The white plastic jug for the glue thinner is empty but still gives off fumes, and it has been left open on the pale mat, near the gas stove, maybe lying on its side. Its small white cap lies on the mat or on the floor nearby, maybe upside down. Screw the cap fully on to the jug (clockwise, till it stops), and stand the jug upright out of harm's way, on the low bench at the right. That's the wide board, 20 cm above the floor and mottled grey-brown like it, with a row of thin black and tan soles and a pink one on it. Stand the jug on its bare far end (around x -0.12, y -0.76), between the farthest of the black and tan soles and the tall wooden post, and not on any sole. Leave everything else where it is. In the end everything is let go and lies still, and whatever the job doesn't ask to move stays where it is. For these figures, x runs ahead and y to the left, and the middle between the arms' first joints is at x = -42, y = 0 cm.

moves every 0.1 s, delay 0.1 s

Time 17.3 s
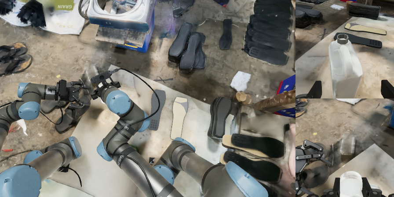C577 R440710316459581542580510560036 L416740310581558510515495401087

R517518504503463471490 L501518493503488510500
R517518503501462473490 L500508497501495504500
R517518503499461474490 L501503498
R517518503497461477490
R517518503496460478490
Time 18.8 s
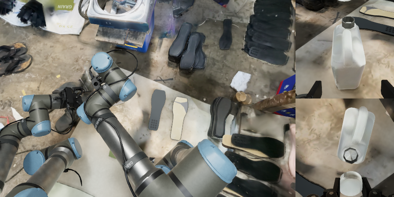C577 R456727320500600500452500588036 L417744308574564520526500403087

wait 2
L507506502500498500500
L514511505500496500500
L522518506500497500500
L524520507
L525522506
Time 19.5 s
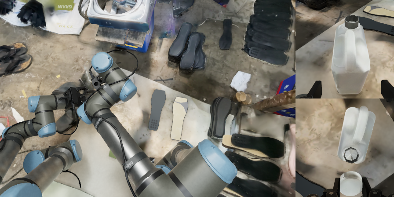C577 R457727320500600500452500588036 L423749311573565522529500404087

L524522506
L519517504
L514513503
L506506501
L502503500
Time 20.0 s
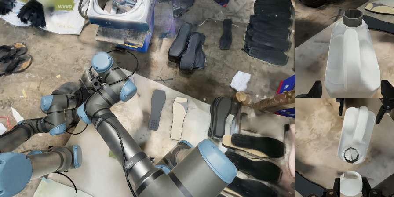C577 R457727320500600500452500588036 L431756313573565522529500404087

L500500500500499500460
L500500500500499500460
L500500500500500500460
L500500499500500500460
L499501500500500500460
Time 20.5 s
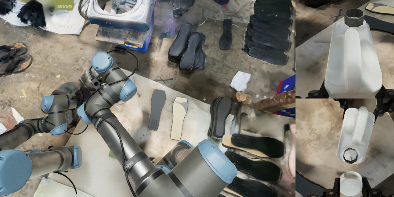C577 R457727320500600500452500588036 L431756313573564522529500404065

L499501500500499500460
L499501500500500500460
hold
hold
hold
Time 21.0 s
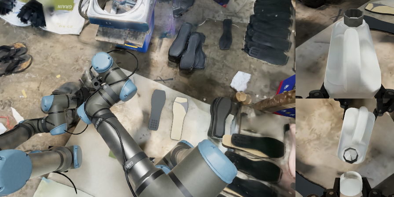C577 R457727320500600500452500588036 L431756313573564522529500404064

hold
R494503497
R488506495
R479510492500501500490
R476513490500502499490
R483515492
R492516497
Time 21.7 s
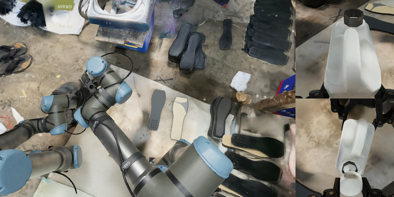C577 R449731316500600500453500588036 L431756313573564522529500404064

R499514501
R500513501
R500511500
R500510500
R499508500
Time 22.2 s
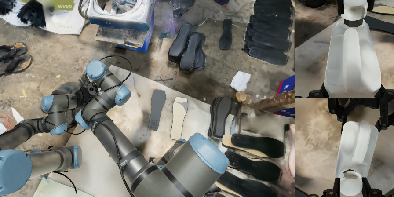C577 R449737316500600500453500588036 L431756313573564522529500404064

R499508500
R499507500500503500490
R499506500500506500490
R499503500500505500490
hold
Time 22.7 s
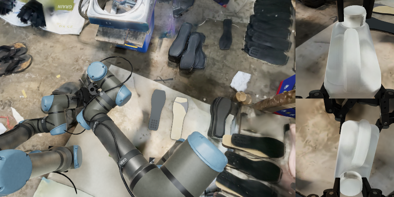C577 R449739316500600500458500591036 L431756313573564522529500404064

hold
hold
R500500500500508500490
R500500500500516500490
R500500500500528500490
R500500500500534500490
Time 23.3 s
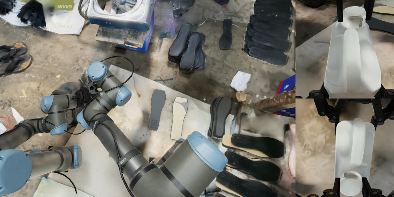C577 R449739316500600500473500596036 L431756313573564522529500404064

R500499500500544500490
R500499500500549500490
R500499500500553500490
R500500500500554500490
R500500500500551501490
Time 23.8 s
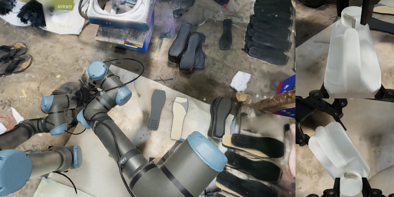C577 R449739316501600500548500588036 L431756313573564522529500404064

R500499500500547501490
R500499500500536500490
R500499500500530500490
R500499500500516500490
R500500501500507500490
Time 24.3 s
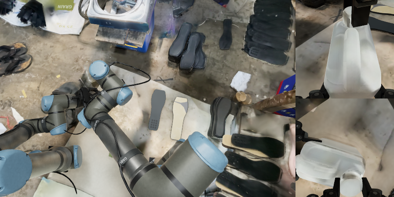C577 R449739316500600500587500549036 L431756313573564522529500404064

hold
hold
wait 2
L500500500500500500524
L500500500500500500524
L499500500500500500524
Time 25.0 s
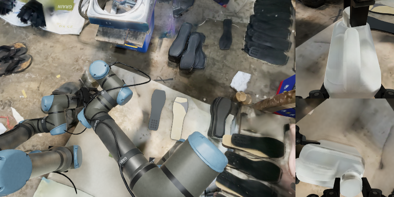C577 R449739316500600500587500549036 L431756313573564522529500404069

L499500500500499500519
R500493500 L494495499500499500506
R500486500 L490491497
R500468500 L478480494
R500455500 L470473491
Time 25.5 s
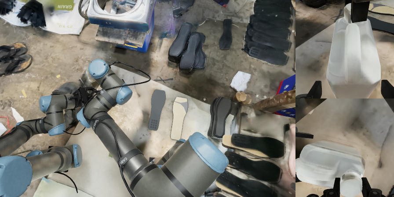C577 R449735316501600499587500549036 L427753311573565522530499405088

R515451495501490501490 L464467490
R529456490501481501490 L464467490
R547464485501470500490 L472474493
R553469483500466500490 L480482495
R559472481500463500490 L491492498
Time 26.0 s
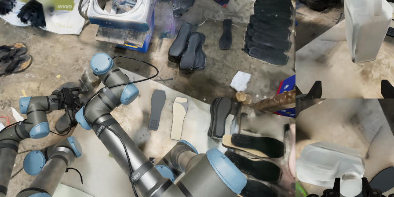C577 R463716312501600500568500573036 L413741307573564523530500405088

R559472480500463501490 L496496499
R559471480500463500490
R559472481500463500490
R558472481500463500490
R558471481501463501490
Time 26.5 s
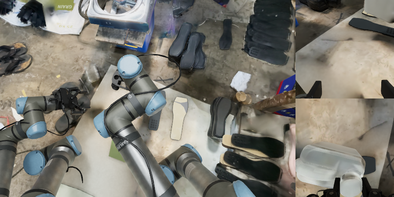C577 R490704303501600499515501599036 L412740307573564523530500405088

R558471481501462501490
R559471481501462500490
R558472481500463500490
R559471481500463500490
R559472481500463500490
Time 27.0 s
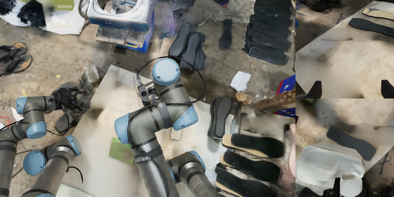C577 R517691294500600499457501590036 L412740307573564523530500405088

R558471481501463500490
R558472481500463500490
R559471481500463501490
R559473481500464500490
R559475482501465500490
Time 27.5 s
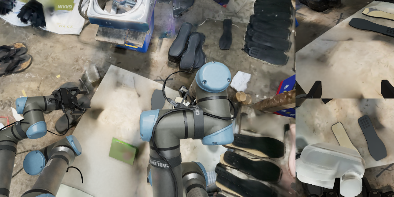C577 R545679286500600499414500551036 L412740307573564523530500405088

R560480483501468500490
R562483484500471500490
R563489485500475500490
R563492487500478500490
R565499489500482500490
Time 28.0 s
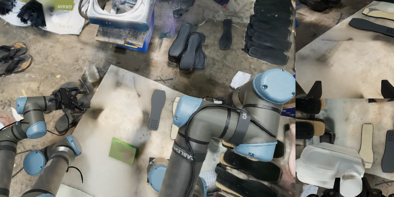C577 R573672279500600500400500509036 L412740307573564523530500405088

R566502490500485500490
R568508491501489500490
R569509491501490500490
R567511492501492500490
R566511493500492500490
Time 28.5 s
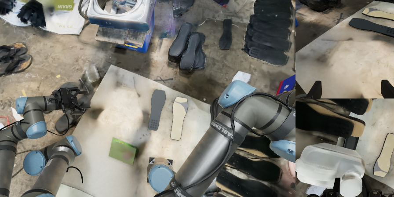C577 R604675275500600500401500489036 L412740307573564523530500405088

R551516496500494500490
R539520498500496500490
R520518500
R513514500
R504507501
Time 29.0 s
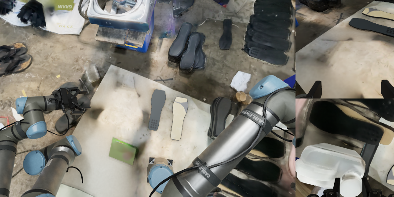C577 R620683274500600499401500484036 L412740307573564523530500405088

R502503501
hold
hold
R500505501
R500511501
R499512501
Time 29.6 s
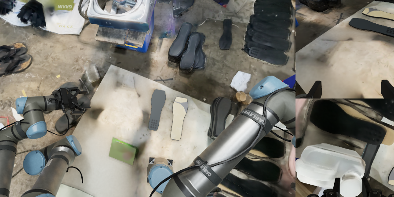C577 R621686274500600499401500484036 L412740307573564523530500405088

R499508500
R499504500
R500504500
R499503500
hold
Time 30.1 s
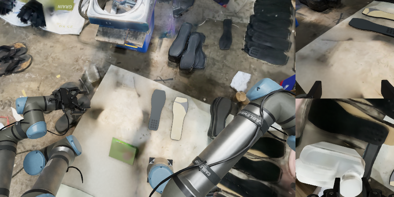C577 R621688274500600500401500484036 L412740307573564523530500405088

hold
hold
hold
R499500500500500500514
R499500500500500500508
R498499500500500500508
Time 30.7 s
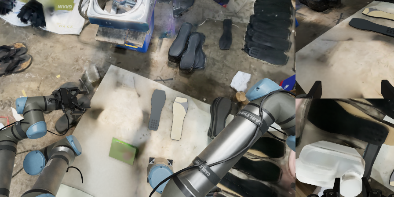C577 R620688274500600500401500484040 L412740307573564523530500405088

R498499500
R499490500
R499482500
R491464498500500500540
R483455495500500500540
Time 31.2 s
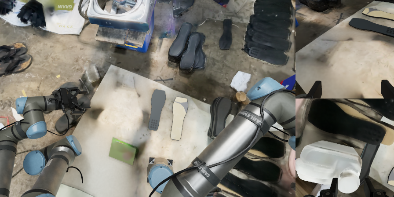C577 R619683273499600499401499484045 L412740307573564523530500405088

R474445493500500500540
R471445492501500499530
R476458494501500499518
R484471495501500499506
R494487498
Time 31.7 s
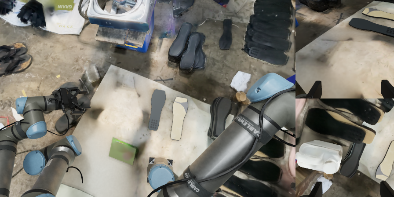C577 R608663270500600500401500484087 L412740307573564523530500405088

R498493499
hold
hold
hold
hold
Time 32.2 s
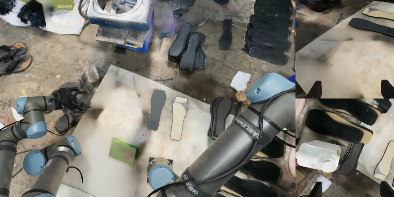C577 R607661270500600500401500484087 L412740307573564523530500405088

hold
hold
hold
hold
hold
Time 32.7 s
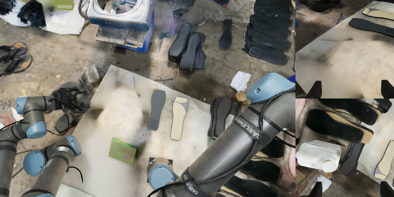C577 R608661270500600500401500484087 L412740307573564523530500405088

hold
hold
hold
hold
hold
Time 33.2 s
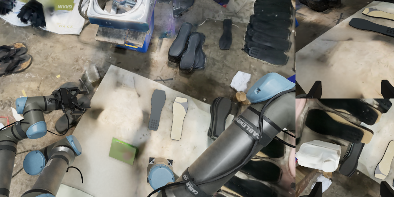C577 R608661270500600500401500484087 L412740307573564523530500405088

done
